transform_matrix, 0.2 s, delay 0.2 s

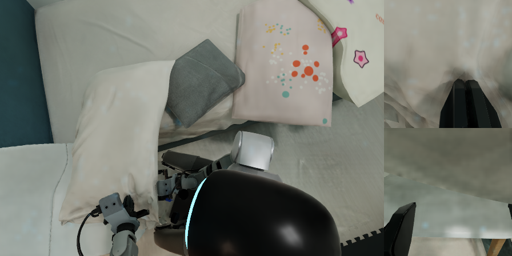R 260 9 506, 91 34 -25, 37 -92 12, 78. L 294 55 618, 40 -63 -66, -80 -59 8, 0. Camera 105 -31 1261, 8 -29 -95, -96 -27 0
right matrix: 0.188 0.374 0.908 0.260 0.199 -0.920 0.338 0.009 0.962 0.117 -0.247 0.506; gripper: 0.078
left matrix: 0.441 -0.803 0.400 0.294 -0.501 -0.590 -0.633 0.055 0.745 0.079 -0.663 0.618; gripper: 0.000

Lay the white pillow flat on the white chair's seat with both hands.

right matrix: 0.286 0.372 0.883 0.253 0.217 -0.923 0.318 0.001 0.933 0.100 -0.344 0.484
left matrix: 0.464 -0.813 0.351 0.281 -0.501 -0.568 -0.653 0.044 0.731 0.127 -0.671 0.632
